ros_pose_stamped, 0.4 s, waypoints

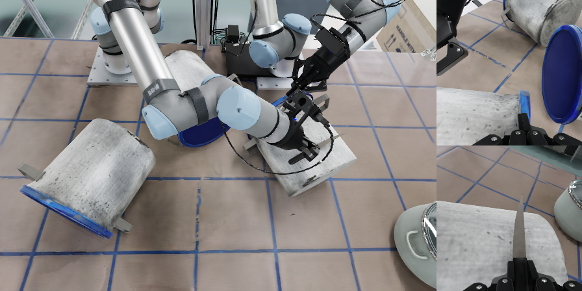R 559 299 247, -8 77 -64, 91 31 26, 17. L 388 261 271, 38 -66 -65, -84 -54 5, 1. Camera 867 4 795, -49 6 -87, 2 100 6
right_pose: {position: {x: 0.5594, y: 0.2993, z: 0.2475}, orientation: {x: -0.481, y: -0.766, z: -0.336, w: 0.263}}
right_gripper: {position: 0.0170}
left_pose: {position: {x: 0.3885, y: 0.2608, z: 0.2710}, orientation: {x: 0.803, y: -0.424, z: 0.356, w: 0.221}}
left_gripper: {position: 0.0008}

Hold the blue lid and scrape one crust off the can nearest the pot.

right_pose: {position: {x: 0.5589, y: 0.3005, z: 0.2420}, orientation: {x: -0.483, y: -0.765, z: -0.335, w: 0.263}}
right_gripper: {position: 0.0000}
left_pose: {position: {x: 0.3884, y: 0.2608, z: 0.2710}, orientation: {x: 0.803, y: -0.424, z: 0.356, w: 0.221}}
left_gripper: {position: 0.0004}
